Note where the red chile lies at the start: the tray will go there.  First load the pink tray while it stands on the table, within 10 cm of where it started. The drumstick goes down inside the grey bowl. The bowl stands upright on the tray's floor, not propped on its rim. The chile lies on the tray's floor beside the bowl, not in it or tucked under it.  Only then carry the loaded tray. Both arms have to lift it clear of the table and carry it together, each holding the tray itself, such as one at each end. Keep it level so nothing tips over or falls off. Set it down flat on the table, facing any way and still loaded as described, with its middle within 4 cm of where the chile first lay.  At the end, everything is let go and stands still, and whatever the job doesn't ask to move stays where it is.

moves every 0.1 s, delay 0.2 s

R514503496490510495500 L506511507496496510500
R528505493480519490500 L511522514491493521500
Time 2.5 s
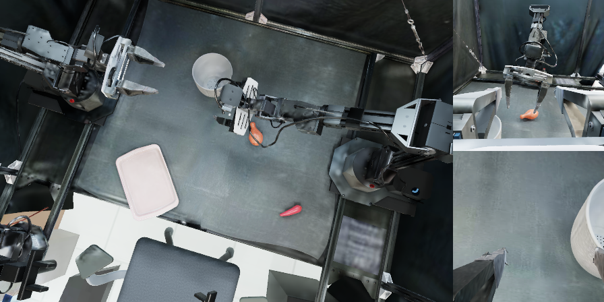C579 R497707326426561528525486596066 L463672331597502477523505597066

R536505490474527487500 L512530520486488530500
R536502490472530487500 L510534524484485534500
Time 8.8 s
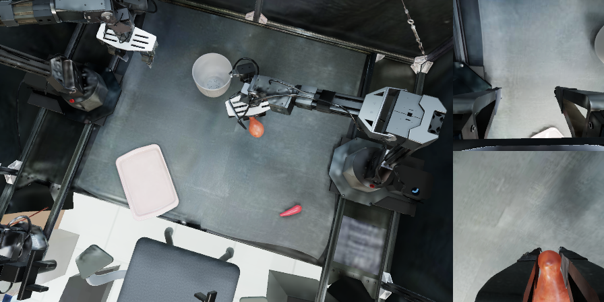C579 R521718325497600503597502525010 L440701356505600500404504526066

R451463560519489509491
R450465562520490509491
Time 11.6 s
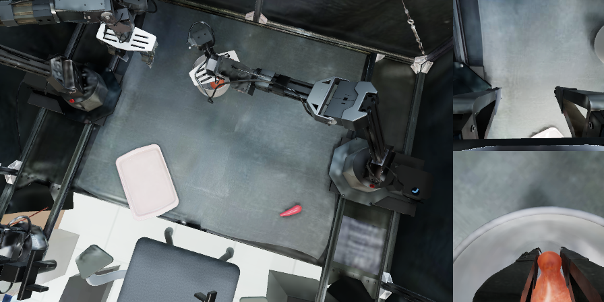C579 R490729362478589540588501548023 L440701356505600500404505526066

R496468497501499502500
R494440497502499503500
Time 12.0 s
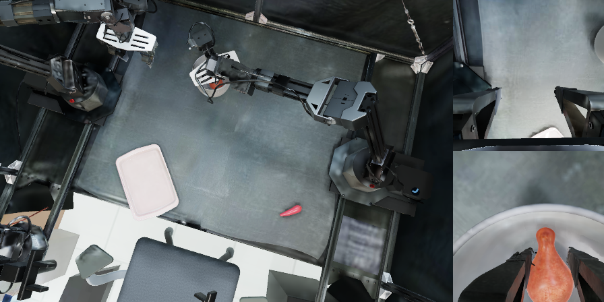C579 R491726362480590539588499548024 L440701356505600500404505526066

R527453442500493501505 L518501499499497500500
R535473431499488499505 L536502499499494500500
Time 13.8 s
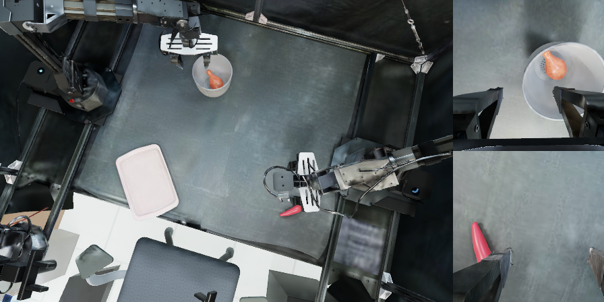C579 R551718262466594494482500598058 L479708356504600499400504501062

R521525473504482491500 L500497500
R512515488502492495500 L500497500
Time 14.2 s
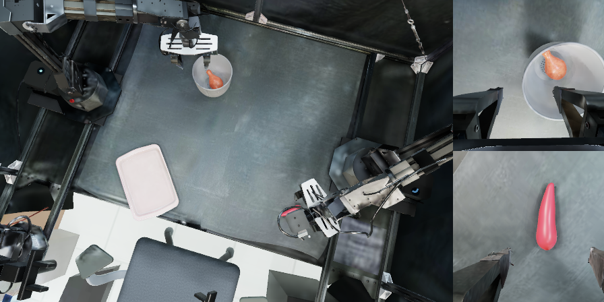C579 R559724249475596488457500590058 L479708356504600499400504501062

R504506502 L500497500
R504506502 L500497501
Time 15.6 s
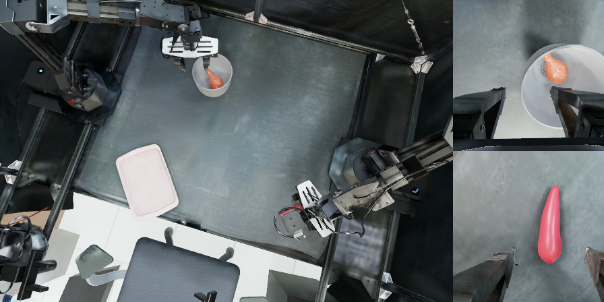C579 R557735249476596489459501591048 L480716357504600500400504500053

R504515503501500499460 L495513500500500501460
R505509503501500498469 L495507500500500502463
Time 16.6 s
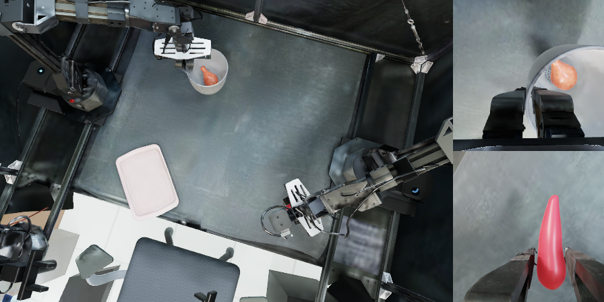C579 R543726251476597490458499591020 L471709351504600500400504504005

R423493509503494499490 L449500466500518501496
R423495509503492499490 L449502466500518501496
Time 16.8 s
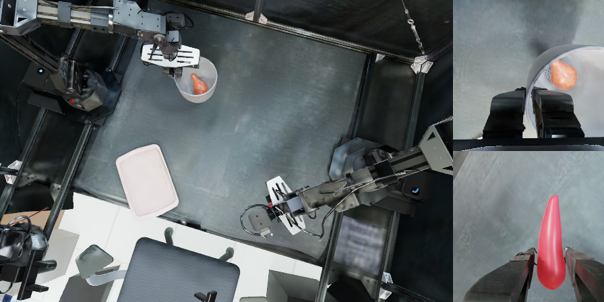C579 R527723253479597492454497589020 L461708343504600500401504516005

R423495508502491500490 L450503465500519501496
R423494508502490502490 L450504466500519502496
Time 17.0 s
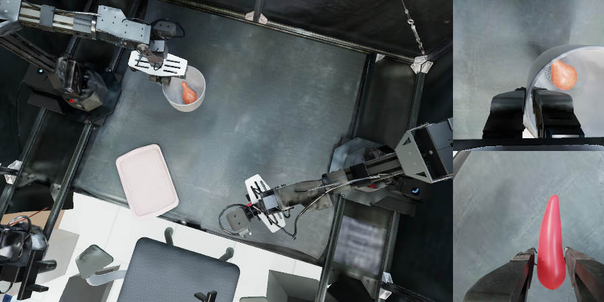C579 R517723254479598493451496587020 L455707338504600499403504524005

R422494509501489503490 L450504466500519502496
R422494508501488504490 L449505467501518502496
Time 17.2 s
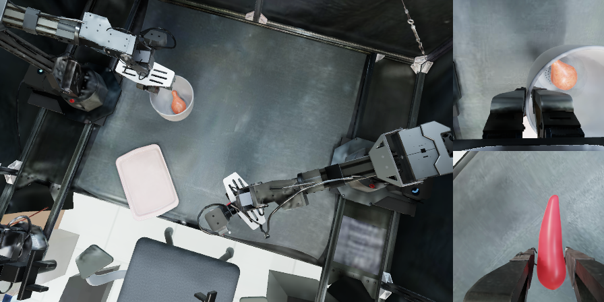C579 R504722256480598493445494583020 L447707332504600499406504535005

R422494510501488505490 L450507467501518502496
R422496508501487507490 L453509469501518502496
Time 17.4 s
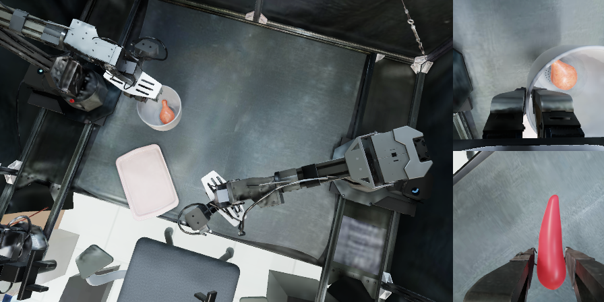C579 R490722258479597493439492579020 L439707326504600498411504545005

R423496509501486508490 L456512472501517502496
R432501506501487508490 L472510484502510502496
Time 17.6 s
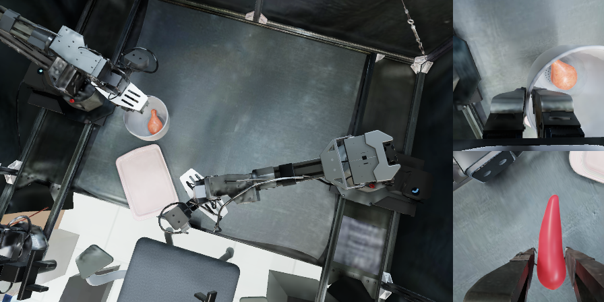C579 R477723259476597492432489573020 L431708320504600498416504555005

R441505505501488508490 L485508495502504502496
R464502502501493506490 L496506502
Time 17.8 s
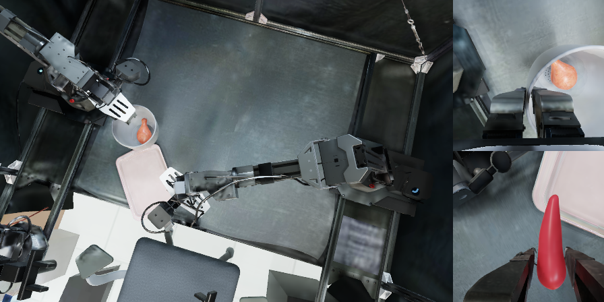C579 R464724261473596491427486567020 L425709315503600497421504562005

R483496499500497504490 L497505503
R493490497 L497505502
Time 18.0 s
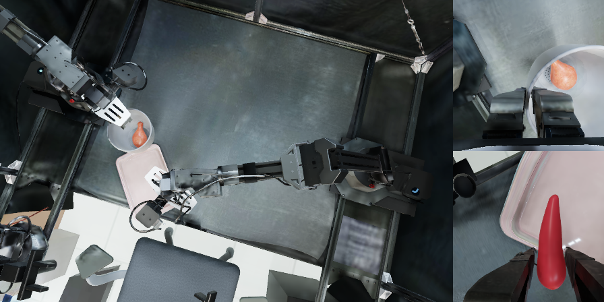C579 R457727262471595491424483562020 L425709315503600498421504562005

R496489497 L498505502
R497489497 L497506503
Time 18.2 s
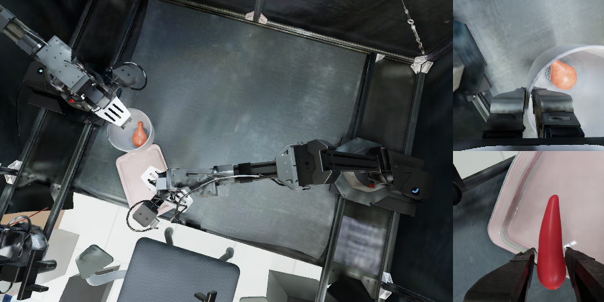C579 R456727262470595491424482562020 L425709315503600498421504562005

R498490497 L497506503
R498489497 L497506503
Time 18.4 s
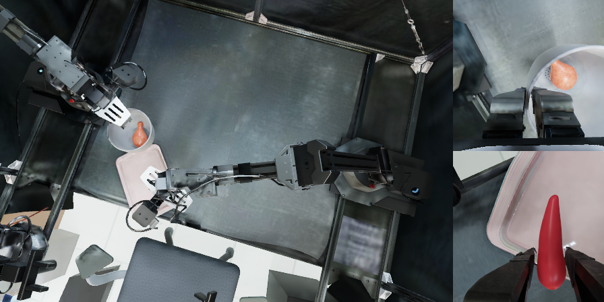C579 R456727262470595491423482562020 L424709315503600498421504562005

R498490497 L497505502
R498490497 L497505502
R498490496 L497505502
R498490498 L497505503
R498490497 L497505503
R497490498 L497506503
R498490497 L497506503
R498491498 L498505502
R498491498 L498505502
R498491498 L497505502
R496507492499499501490 L498505502
R493524486499497502490 L498505502
R493529488499497501490 L498505502
R495525489 L498505502
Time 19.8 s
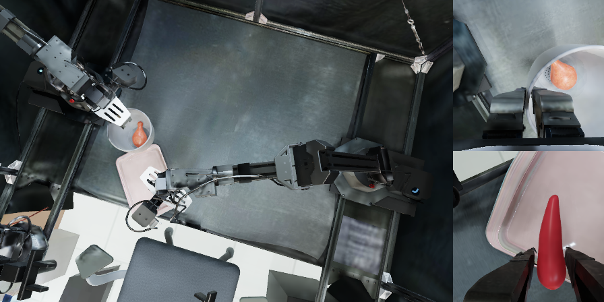C579 R454732261470595490423482561020 L424709315503600498421504562005

R498513491499499501514 L498505503
R498503493499499502512 L498505502
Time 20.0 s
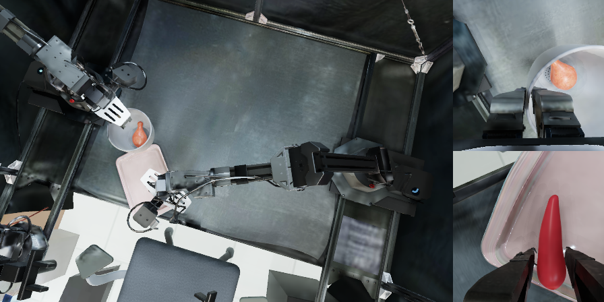C579 R454736261471595490422483561020 L424709315503600498421504562005

R500498492499499501510 L498503501
R501497494 L498503501
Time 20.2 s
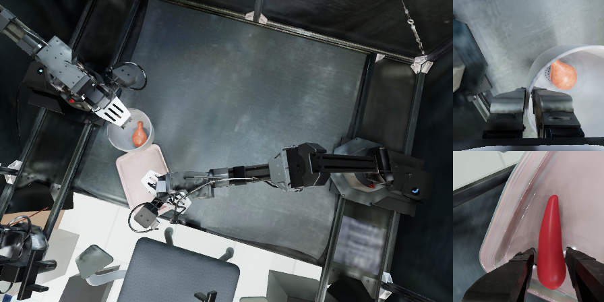C579 R453737260469595489423482561030 L424710315503600498421503562005

R502466490500499501500 L499503501
R503437489500499503500 L499503501
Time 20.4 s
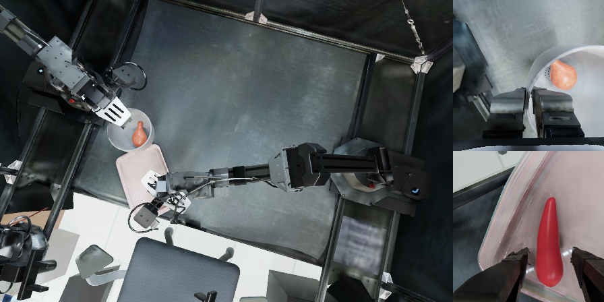C579 R453738260469595489423482561031 L424710315503600498421503562005

R495434471501513512506 L505501481500505500496
R486438456501527522506 L511499461499509500496
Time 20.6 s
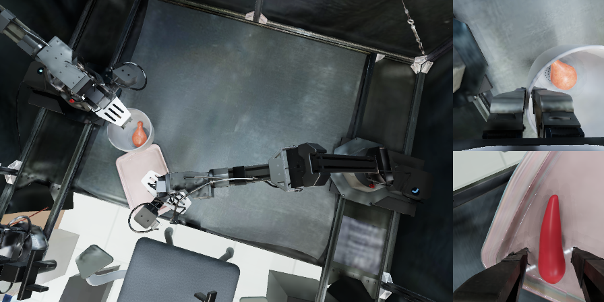C579 R455734260472596490422484560031 L424710315503600498421503562005

R481475449499531526509 L516499444499513499496
R480506449497528526506 L517501437499514499496
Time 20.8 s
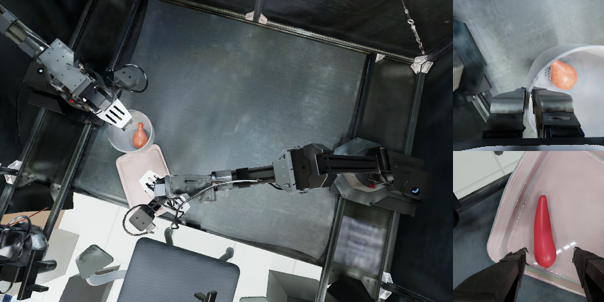C579 R452724256461592497437476574036 L426710311502600499424502565005

R486508470498516517500 L514507447499510499496
R493504489501505508500 L511512458498505499496
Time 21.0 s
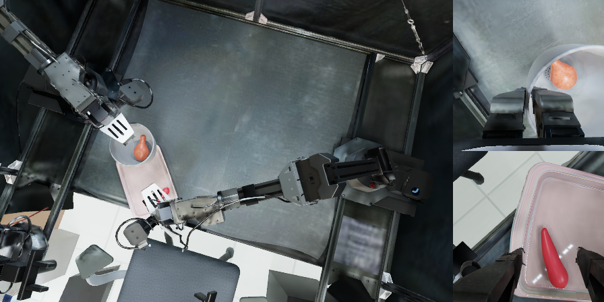C579 R448725246447585504457470585041 L428711300502600499430502571005

R498499501 L506521477499502499496
R500499503 L501529491500500500496
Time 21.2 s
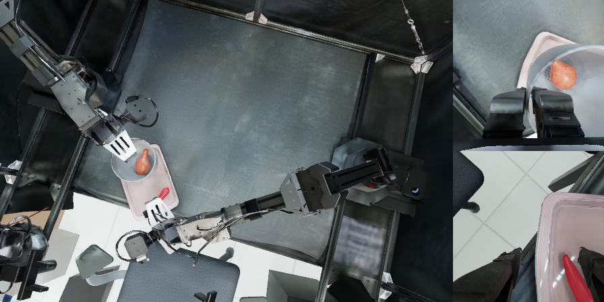C579 R447726242442582506462467587042 L430713293502600499433502574005

R499497505500501501500 L499527498
R498497508499502501500 L497523502
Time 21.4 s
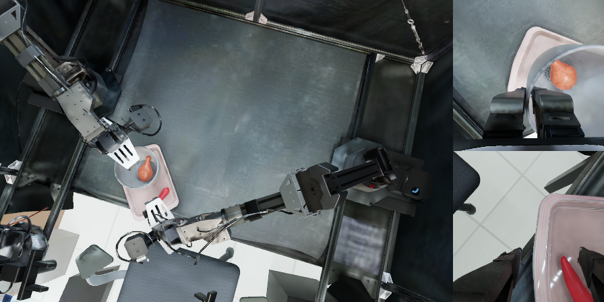C579 R447726243442581507463466586042 L431719290502600498433503574005

R498497508 L498514501500500501526
R499497506 L496512503502500501526
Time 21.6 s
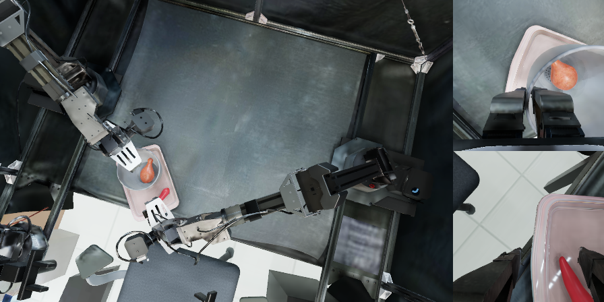C579 R446726243442581507463466587042 L431720290503600497433505574005

R500497502 L496507503501500501519
R500497500 L498502502
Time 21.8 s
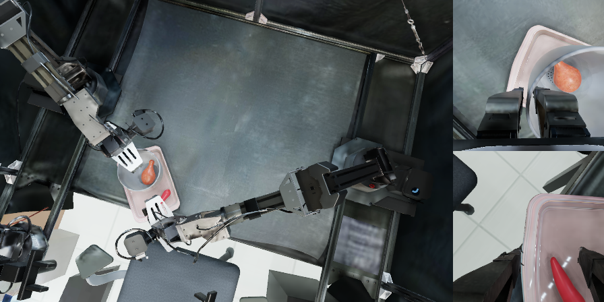C579 R446726245442581507464466587042 L431723290502600498433503574026

R500497500 L497502502
R500497500 L498501502
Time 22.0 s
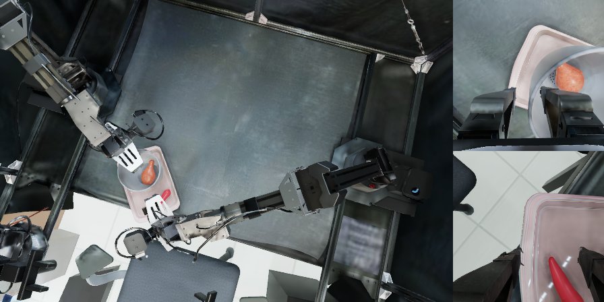C579 R446726245442581507464467587042 L431723290502600498433503574029

R500497500 L498501502
R501497499 L498501502
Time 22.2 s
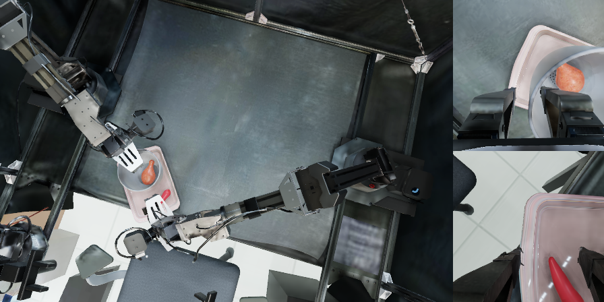C579 R446726245442581507464467587042 L431724290502600498433503574029

R500497500 L498501502
R501497500 L498501502
R501498500 L497501502
R501497499 L498501501
R500496500
R500496500
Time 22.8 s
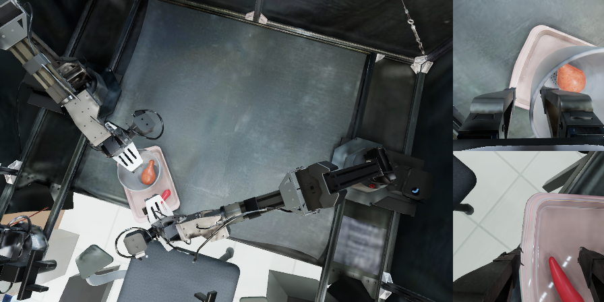C579 R446726245442581507464467587042 L430724291502600498433503574029

R501497499
R500496500 L498500501
R500496499
R500496500
R500497499
R500497500
R500497500
R500497500
R500497500
R495509500495501498500 L502479498
R489520500489502496500 L504457495498500498500
R487524502491502498500 L504435494497501498500
R487520503495501500500 L502425496
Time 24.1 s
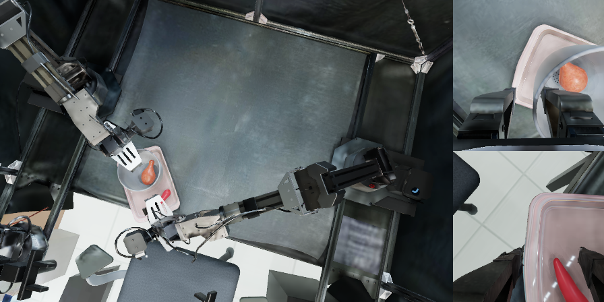C579 R445730243445583503463472589042 L430718291502600498433502574029

R490512501 L484447497504504492505
R492505498 L467471496508508485505
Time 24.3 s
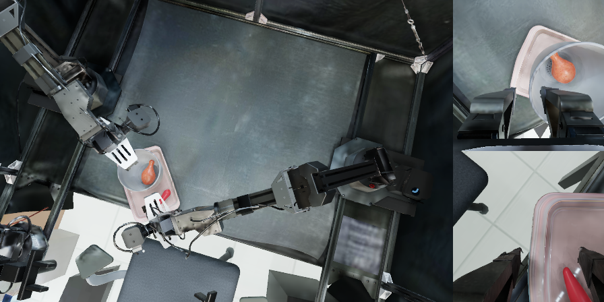C579 R443737246446584501465476590042 L430704291503600498433504574030

R495502496499499502493 L457509493515516477509
R497503497500500502493 L458537493520520472507
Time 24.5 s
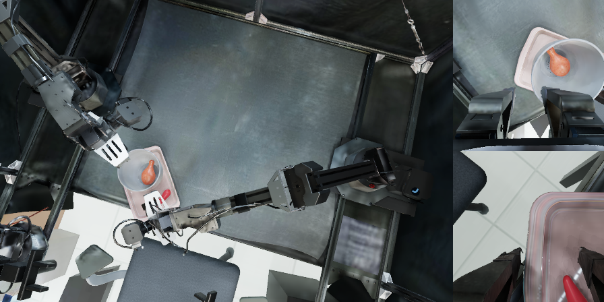C579 R443739246446584501465476590042 L425700290510600501435505576033

R497502498500500502481 L479559499524518467511
R498500497500500502485 L499568505526515463508
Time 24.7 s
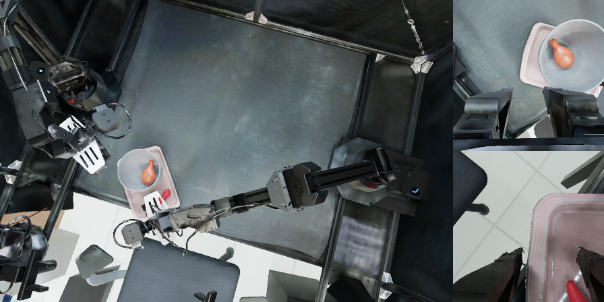C579 R442740245446584501465476590032 L415708288531594513447506585041

R499499498500500501472 L517565509523512464509
R500499498500500501479 L523560510520513466506
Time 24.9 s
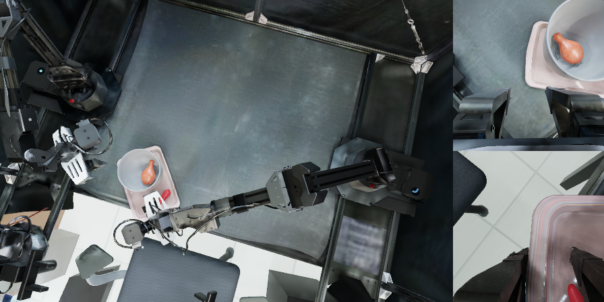C579 R442740245445584501465476591022 L414717289546586521453504588046

R501498498500499500487 L523546508512509479500
R502498498500499500487 L520535507506505490500
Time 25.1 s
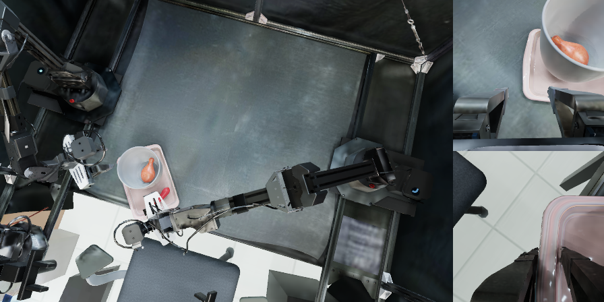C579 R442740245445584501465476590014 L418728290564572527459503591051

R502498498500499500487 L516522506502501497500
R502498497 L514515507
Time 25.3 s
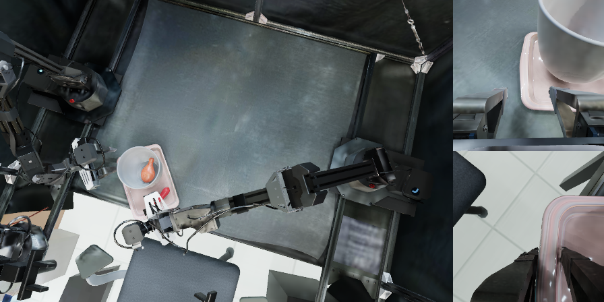C579 R442741245445584501465476590014 L421736291571566526463502593051

R502497498 L509508506502499499492
R502497499 L506505505502499499492
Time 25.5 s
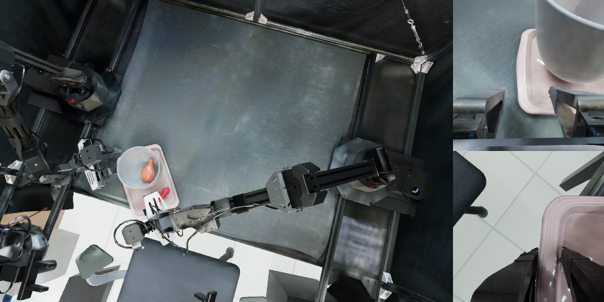C579 R442741245445584501465476590014 L422738291571566527463502593051

R502497499 L504505506502499499471
R501497499 L503505506502498500475
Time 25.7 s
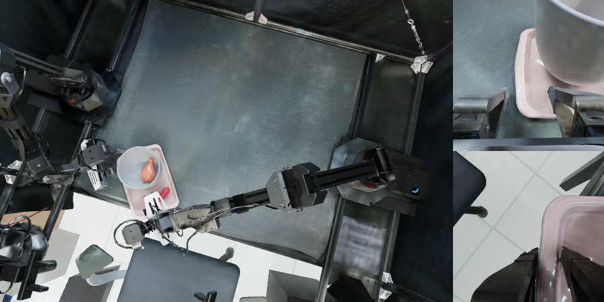C579 R442741245445584501465476590014 L423738291572565526464503593040

R502498499 L502505506502498500465
R502497499 L503505504502500501474
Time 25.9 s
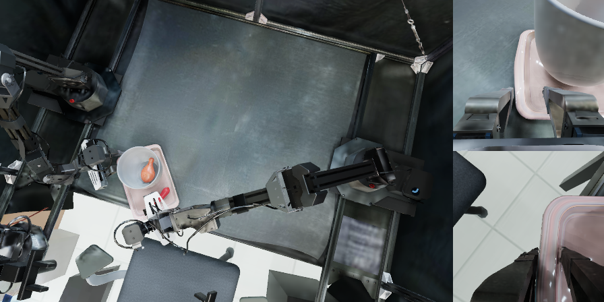C579 R442741245445584501464476590014 L423738292571564527462503592026

R502497499 L502505502502502501482
R501497500 L501504502502502501482
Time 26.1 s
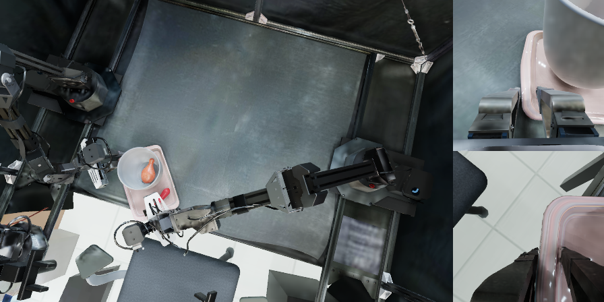C579 R442741245445584501464476590014 L423738292571564528461503592019

R502497499 L501504501501502501482
R501497500 L501504501
R501497500 L502504501
R501498499 L501504501
R502497499 L502504502
R502498500 L502504501
R502497499 L502504502
R502497499 L501504501
R501497500 L501504501
R501497500 L502504502
R502498499 L502504501
R502497500 L502504501
R501497500 L502504501
R502497499 L501504501
R501497500 L501504501
R498477501499500501490 L502488496500500500490
R494456503499501503490 L502471492498499500490
R494442502499501504490 L502458493
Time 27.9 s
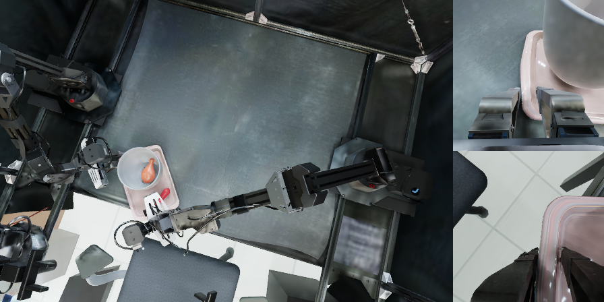C579 R442740245446584501463475590014 L423737292571565528461503592018

R495434501498501504490 L503452494
R505441507498501503490 L512454499
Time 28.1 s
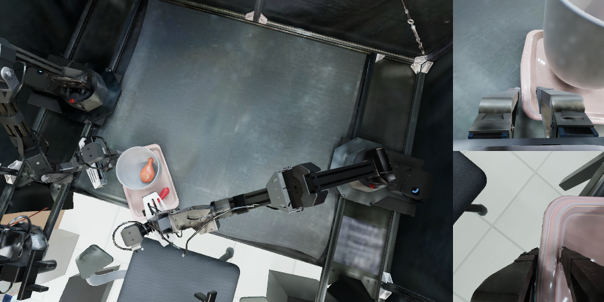C579 R442735244445584501463475590014 L423732292570565528460503592018

R515448511499502502490 L520458503
R530462517499503502490 L537471512500502499490
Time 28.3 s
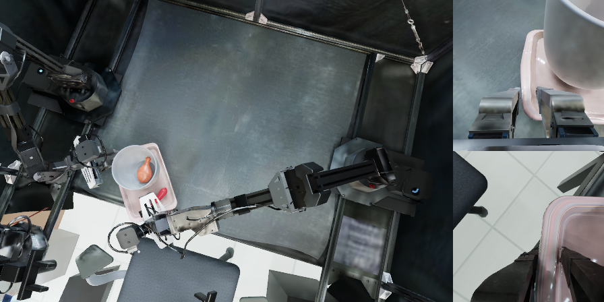C579 R442727244445584501463475590014 L423724292570566528461503592018

R541473522499504502490 L550483520501504499490
R549484525499505502490 L560492524501504498490
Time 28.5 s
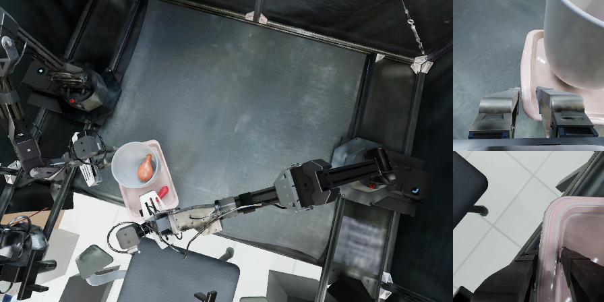C579 R447722246445584501464475590014 L428719293570566527461504592018

R552489524499504502490 L562497525502504498490
R554493522499504501490 L564498522502504498490
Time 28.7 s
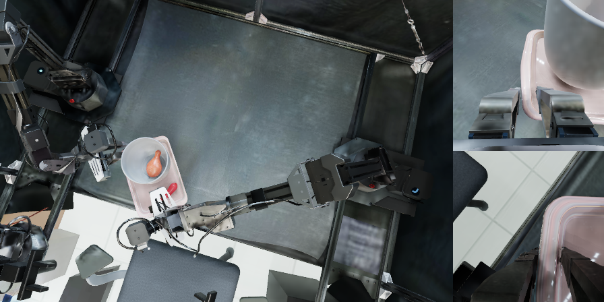C579 R458721250446584502466475591014 L440718298571566525463504593018

R555493519499504501490 L565498519501505498490
R556494513499504501490 L567497514501505498490
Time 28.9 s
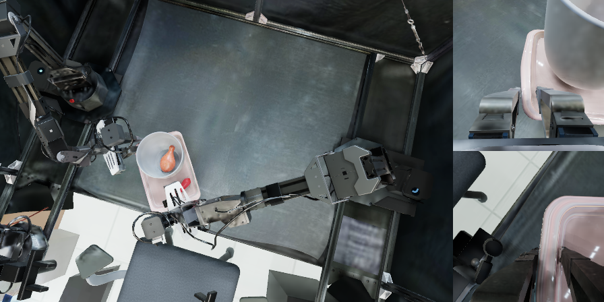C579 R465721253446584503467476591014 L448718301571566524464504593018

R557496508500503501490 L569495509501505498490
R558496502500503502490 L570494504501505498490
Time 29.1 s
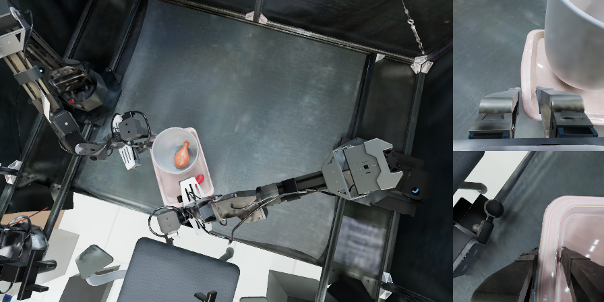C579 R477721256446584505470476592014 L461718305572566523467504594018

R559497500500503501490 L571493500501506497490
R558497496500503501490 L570493496501506497490
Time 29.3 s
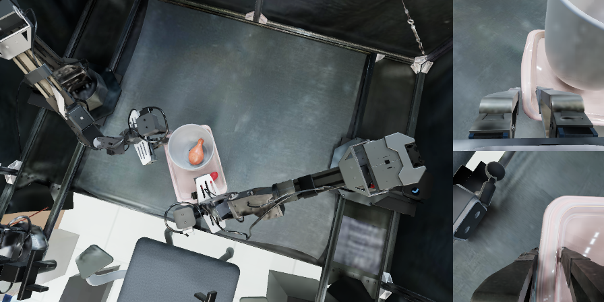C579 R484721257446584506472476593014 L470718306572566522468504595018

R557498492500503501490 L570492493501505497490
R557499488500503501490 L569492488501505497490
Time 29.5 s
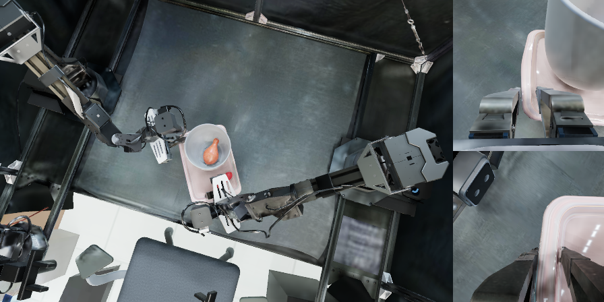C579 R494721257446584507474476594014 L481718306573565520471504595018

R557500485500503500490 L569490486501505497490
R556500481500503500490 L567490481501505497490
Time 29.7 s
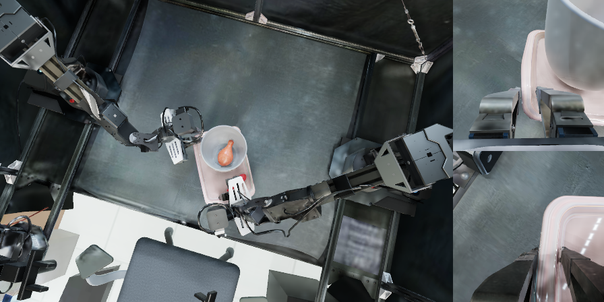C579 R504721255446584508477476594014 L492718305574565518473504596018

R555501478501503500490 L565490478501505497490
R552501474501503500490 L563489475500505497490
